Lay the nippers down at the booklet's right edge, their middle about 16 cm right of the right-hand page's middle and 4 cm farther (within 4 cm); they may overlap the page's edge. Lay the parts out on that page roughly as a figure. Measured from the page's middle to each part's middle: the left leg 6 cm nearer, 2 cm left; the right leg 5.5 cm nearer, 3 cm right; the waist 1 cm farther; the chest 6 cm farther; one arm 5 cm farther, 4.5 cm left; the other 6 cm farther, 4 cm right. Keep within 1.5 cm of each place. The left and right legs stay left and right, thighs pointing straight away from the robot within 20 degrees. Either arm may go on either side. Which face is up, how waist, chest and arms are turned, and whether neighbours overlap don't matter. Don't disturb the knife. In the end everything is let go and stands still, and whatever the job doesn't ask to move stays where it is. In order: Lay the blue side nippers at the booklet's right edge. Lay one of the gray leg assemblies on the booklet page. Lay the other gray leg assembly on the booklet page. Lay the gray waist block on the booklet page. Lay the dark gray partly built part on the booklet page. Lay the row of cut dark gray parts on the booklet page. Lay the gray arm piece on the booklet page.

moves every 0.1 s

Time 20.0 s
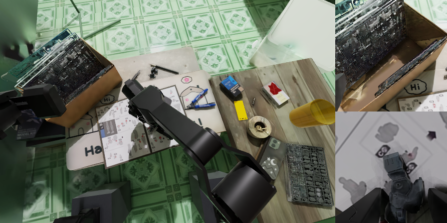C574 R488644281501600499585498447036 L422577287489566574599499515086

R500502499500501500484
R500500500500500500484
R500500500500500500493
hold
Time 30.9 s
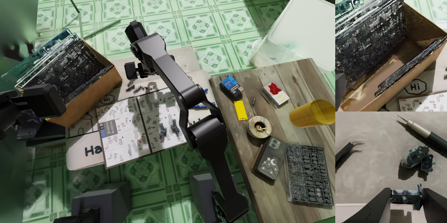C574 R482635336493595532598500522022 L422577287489566574599499515086

R500491499
hold
hold
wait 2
R500501499
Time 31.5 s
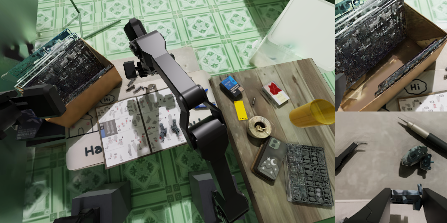C574 R482634336493595532598500522022 L422577287489566574599499515086

R499499496
R500499491
R501498486
R502499480
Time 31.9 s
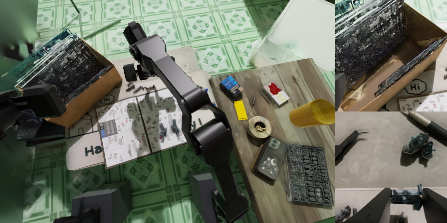C574 R482634332494595532598499522022 L422577287489566574599499515086

R504500476
R505501472
R507503469
R509504466
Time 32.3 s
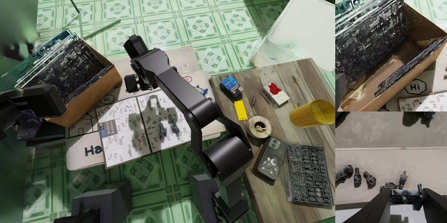C574 R485634320494595532598499522022 L422577287489566574599499515086

R511505463
R513507463
R514509462
R515510464
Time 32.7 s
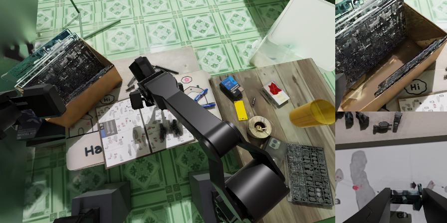C574 R490636305494595532598499522022 L422577287489566574599499515086

R515509466
R514509470
R512508475
R509506481
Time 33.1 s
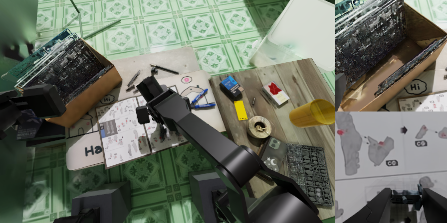C574 R495639294494594532598499522022 L422577287489566574599499515086

R505503489
R502501496
hold
hold
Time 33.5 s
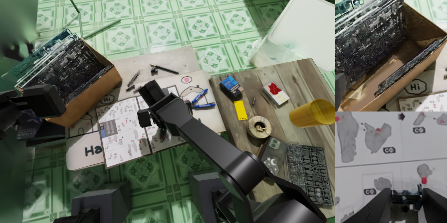C574 R496640293493594532598499522022 L422577287489566574599499515086

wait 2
R500505500
R500510500
R500508500
R500505500
